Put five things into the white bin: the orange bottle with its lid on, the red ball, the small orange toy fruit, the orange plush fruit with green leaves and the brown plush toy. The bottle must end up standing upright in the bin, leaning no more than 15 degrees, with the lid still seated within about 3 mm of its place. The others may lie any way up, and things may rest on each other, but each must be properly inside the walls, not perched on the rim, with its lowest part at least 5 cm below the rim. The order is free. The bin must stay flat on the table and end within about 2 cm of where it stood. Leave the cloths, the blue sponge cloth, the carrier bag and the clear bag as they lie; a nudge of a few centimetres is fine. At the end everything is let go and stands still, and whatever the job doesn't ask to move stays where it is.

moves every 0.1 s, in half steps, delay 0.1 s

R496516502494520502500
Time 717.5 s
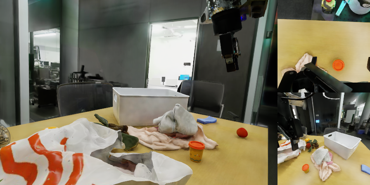C508 R570503383524597491445506417084e624442294

R493532503486542504500
R490546507481560506500
R488554512476568506500
R485554515476572506500
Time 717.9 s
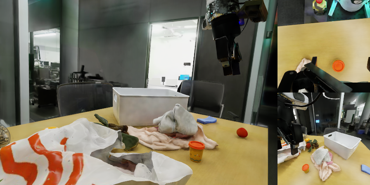C508 R569507382520596482431501428084e622440296

R481552517476572506500
R479550518478574505500
R479548518479574507500
R481548517479574507500
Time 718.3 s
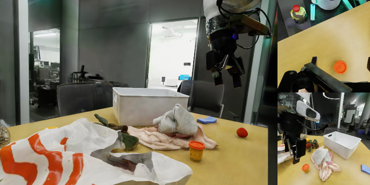C508 R567516383509594466410492456084e616437302

R483550516479574507500
R482552514476574506500
R482552514476574506500
R482552514476574506500
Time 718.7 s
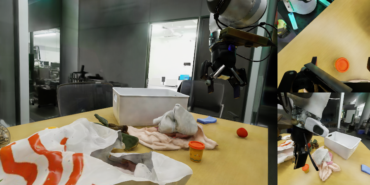C508 R565523385491589456401486492084e612436306

R482552514478574505500
R484552513478574505500
R483552512478574505500
R483552512477574508500
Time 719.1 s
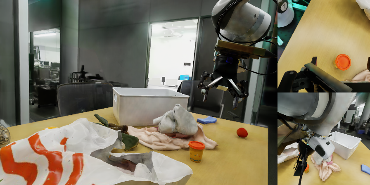C508 R563531387473584453405485528084e610435309

R483552512477574508500
R485552511477574508500
R485552511476574506500
R485552511476574506500
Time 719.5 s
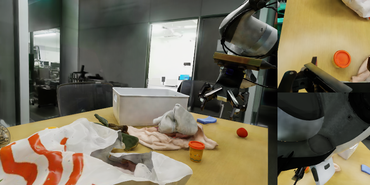C508 R561539389453577457422487561084e610435310

R486552513476574506500
R488550512476574506500
R489550511476572506500
R491540508480562504500
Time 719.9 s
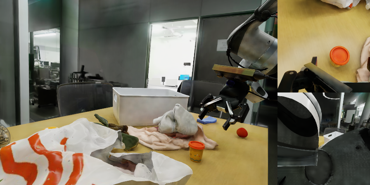C508 R559547391438572468449493585084e610435310

R493532505485550504500
R495516504490534502500
R497504503494522502500
R499496503496514502500
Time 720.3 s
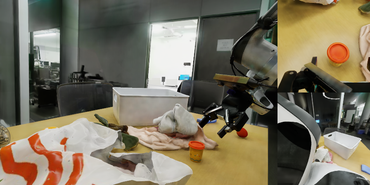C508 R558552391431569478468499595084e610435310

R499492503499510503500
R499490503499508503500
R500492500499506503500
R500492500
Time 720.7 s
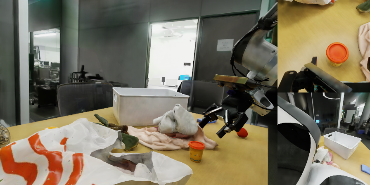C508 R558552392430568479471500596084e610435310

R499494498
R499496498
hold
hold
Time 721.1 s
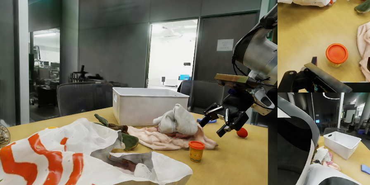C508 R558552392429568480473500596084e610435308

hold
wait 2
R490530498
R481558495
R473584492
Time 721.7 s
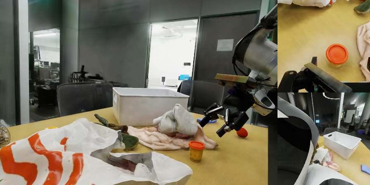C508 R557552392429568481474500597084e610435309

R467604490
R470600491501494497500
R474590496501492497500
R482570499503492497500
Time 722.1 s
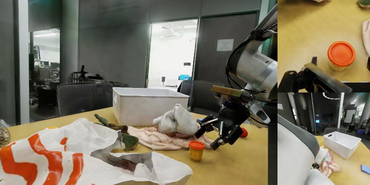C508 R553563390428567482476501597084e607434316

R486556502503492497500
R489542505503492497500
R490532507504492498500
R491524508504492498500
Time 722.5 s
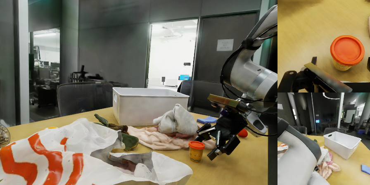C508 R552570388428567481476502597084e605434323

R491520508506492498500
R493516509506492498500
R492514508506492498500
R492514508504492498460
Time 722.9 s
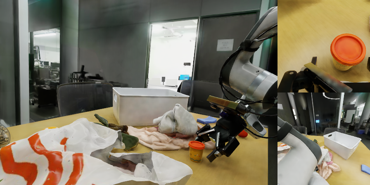C508 R551571389428567481476501597084e604434325

R492514508504492498460
R494512507504494498460
R496510506501496497460
R499506503499498498460
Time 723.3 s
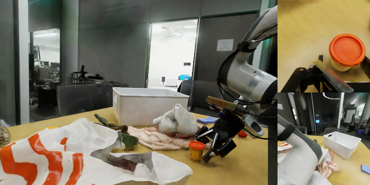C508 R551572389429568481473500596059e603434327

R499502503500500500465
R501498502500500500474
R502498499500500500479
R502498499500500500479
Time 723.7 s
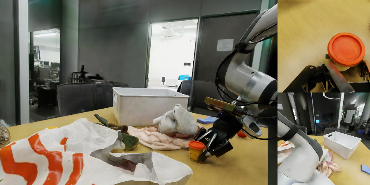C508 R550573390430568480473500596041e602435328

R501498497500500500479
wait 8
R501466497
R502436499
R502384499499502498490
R499338498499506498490
R496308500500506500490
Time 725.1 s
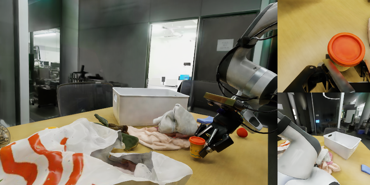C508 R551567390431570479471500596041e605435321

R493296503502508499490
R479312526501506497490
R464332548498506494490
R444378583495504493490
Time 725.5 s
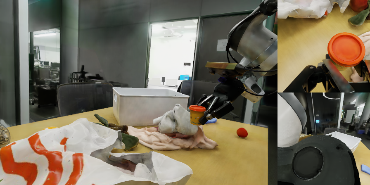C508 R548539394430570484474497597041e612436302

R427420609492502492490
R412460631491502493490
R400484647489500494490
R393498661489502494490
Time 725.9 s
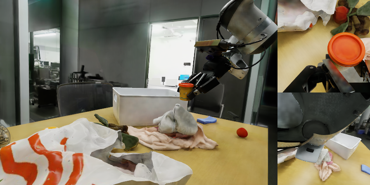C508 R539525407432572487476495597041e609436306

R389502669491502493490
R387500672493504494490
R387496674493504494490
R387494674494504496490
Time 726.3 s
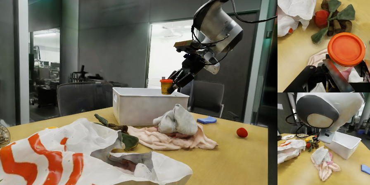C508 R525524428434574486476497597041e598435328

R389492673494504496490
R388494670492504497490
R388496665492504497490
R388500665492502497490
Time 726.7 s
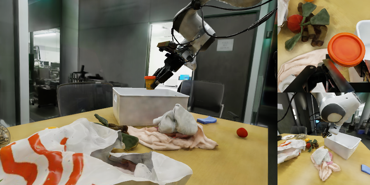C508 R511523451435575488478496597041e587441348

R388506665492502497490
R394512654493502499490
R403518644493502499490
R421518616493500499490
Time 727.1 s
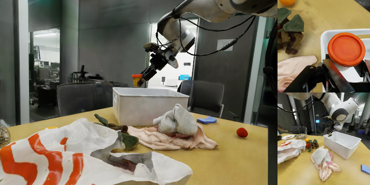C508 R497523473437577489479497598041e576454366

R440514593491500499490
R459508567492500501490
R474502550494500501490
R483496531
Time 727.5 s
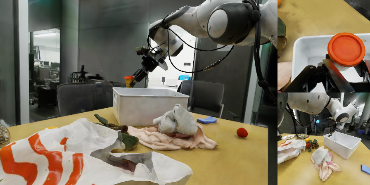C508 R488527485437577489479498598041e571469379

R488492518
R493492509494500501490
R495492504494500501490
R498494501494502501490
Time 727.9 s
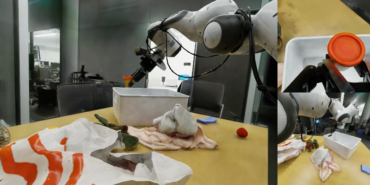C508 R487527488437577489479497598041e570475382

R498496501494502501490
hold
R498496501
hold
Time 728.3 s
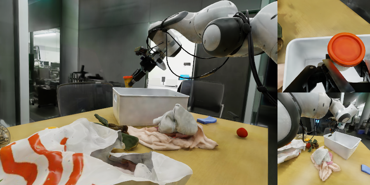C508 R487526488437577487480500598041e570476383

hold
hold
hold
hold
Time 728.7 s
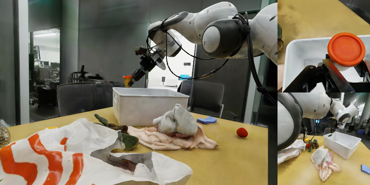C508 R486526488437576487480500598041e570477384

hold
R498532501500496500490
R496562502500494500490
R493600503500490500490
R490628507503486501490
R488640512505484502490
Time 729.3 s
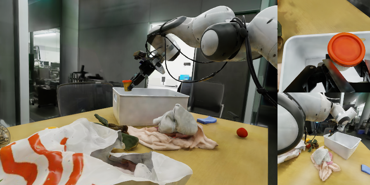C508 R486534487438577484478503597041e569481385

R486642517507484501490
R487628521508486503490
R489614520510490502490
R492592521510494502490
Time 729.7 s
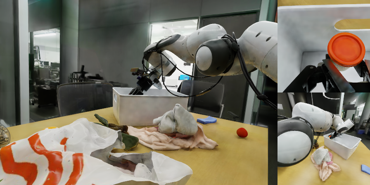C508 R485555487439576478472505596041e568491389

R493576518510496502490
R494554516510496502490
R494544516510496502490
R496532515510496502490
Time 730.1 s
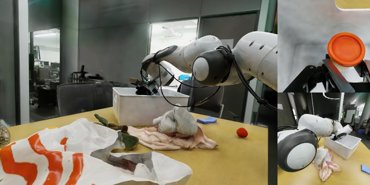C508 R484567487440577478471505595041e567498391

R496526515510496502490
R497522512510498502490
R497518512510498502490
R496514510508498503490
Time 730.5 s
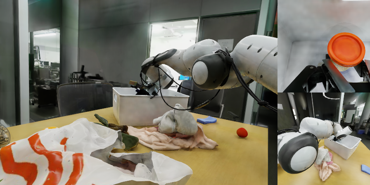C508 R484571488440577478470504595041e567501391

R497510508508496503490
R497510508508496503490
R497510508508496503490
R497510508507498501540
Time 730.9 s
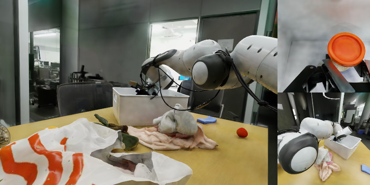C508 R484571488439576478470504595041e567501391

R497510508507498501540
R497510508507498501540
R497508503504498500534
R498504501503500501526
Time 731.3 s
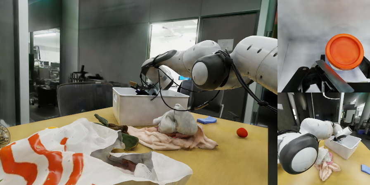C508 R484572489439576480469501595062e567501391

R500500500502500499518
R499498498500500500510
R500498496
R500498496
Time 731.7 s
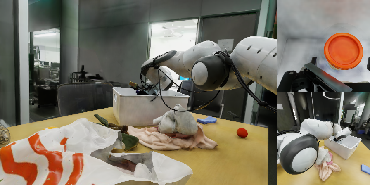C508 R484573489439576480469500595084e567502391

R500498496
R500498496
hold
hold
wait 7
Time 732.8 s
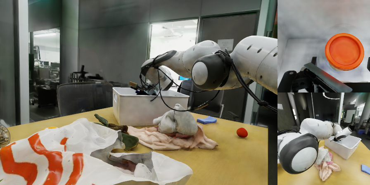C508 R484572489439576480469500595084e567501391

hold
hold
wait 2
R503472501
R506442504
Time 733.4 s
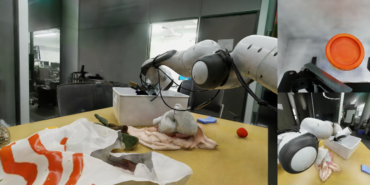C508 R484572489439576480469500595084e567500391

R512404502
R517376499
R521352493497508497500
R524340490496514495500
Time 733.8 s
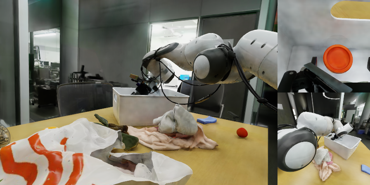C508 R484559490438576481469497595084e568495390

R539342479494518496500
R554348468493520494500
R593386454497512484500
R625418442500506474500
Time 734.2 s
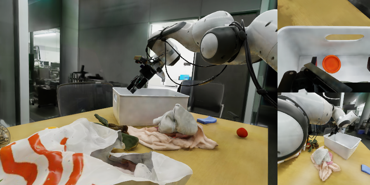C508 R488534490436576487476496597084e571479385

R654462432503500466495
R667492429504496464495
R673510426507492465495
R673516426507490466500
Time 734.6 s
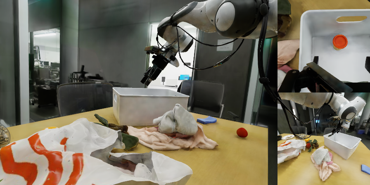C508 R509525484447584490477497597079e576462375

R669516428507490466500
R665512434510490467500
R663508439513490469500
R660508442514490468500
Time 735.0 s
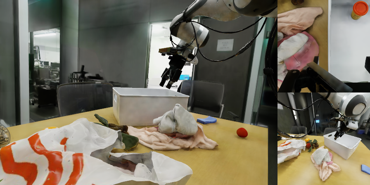C508 R535527475461591490473499596078e582451364

R661506444516490467500
R659504445516490467500
R658502448516488467500
R659500450514488468500
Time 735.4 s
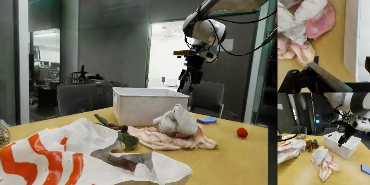C508 R560529467476597493469499595078e589443353

R658500452514488468500
R659498456516488467500
R658498458516488467495
R659500460516488467495
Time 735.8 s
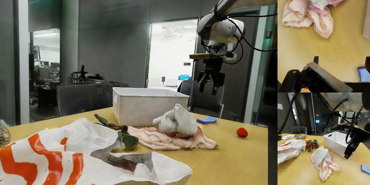C508 R584530459491600497465500594078e596438343

R656518464516488467500
R653536467518488466500
R631562475516486467500
R609578480516486467500
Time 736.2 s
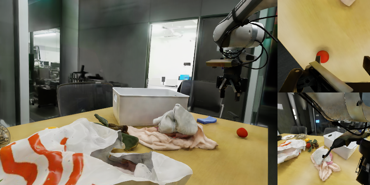C508 R608535451506600502462500593073e601436334

R575572492514488472500
R551556502512492477500
R533530512511496485500
R526512521510498487500
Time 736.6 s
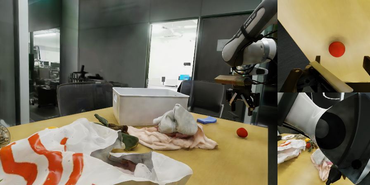C508 R618548446517598506457501590073e603435332

R523498527509500490500
R521490530509500490500
R520486531507500491500
R520484531507500491500
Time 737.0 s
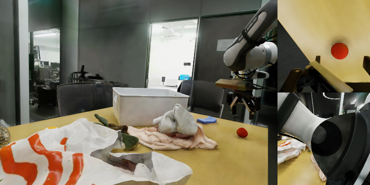C508 R619551445518598508456501590073e603435332

R518484532507502491500
R518484532507502491500
R516484528506502493500
R510488524504500494500
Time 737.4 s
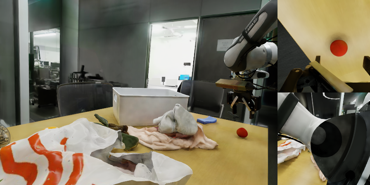C508 R620550446520598510456500590073e603435332

R507494517
R502500510
R499504507
R499504503
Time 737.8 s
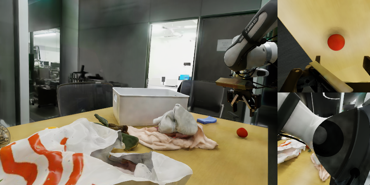C508 R622549449522597511456500590073e603435333

hold
hold
hold
hold
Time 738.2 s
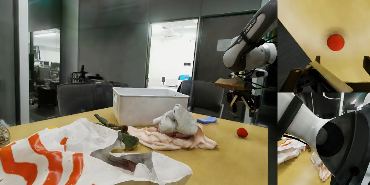C508 R622549449522597511456500590073e603436334

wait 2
R500530500
R503560501
R509590501
R513608501
R513600501
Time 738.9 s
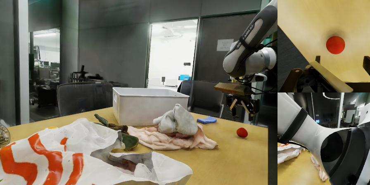C508 R622556450523597512456500590073e601436338

R514584503
R510562502
R510544502
R506530499
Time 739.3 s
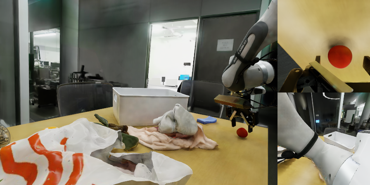C508 R624568451524597511456501590073e599439346

R506522499
R504514498500500504460
R504510498500500504460
R501506497500500504460
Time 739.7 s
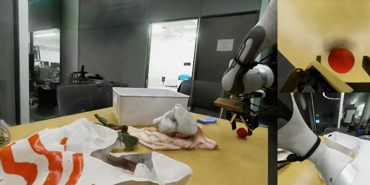C508 R625571451524597511457500590066e598440348

R501504497500500504460
R501504497500498504460
R501504497499498503460
R503504497499498503462
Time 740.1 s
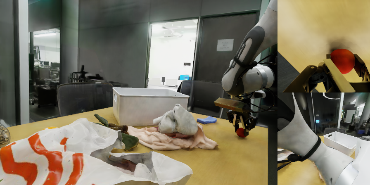C508 R625571451523597511457500590039e598440349

R501504497499498503462
R498476496498498501462
R497446497
R495400498
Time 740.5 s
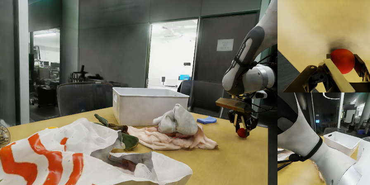C508 R626571451522597511457500590039e599440348

R496358495
R496338491
R501336487
R503370481
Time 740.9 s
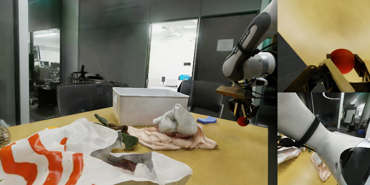C508 R625555453520597511457499590039e601437341

R503402481
R504442483
R504468485496500495490
R505482487495500493490
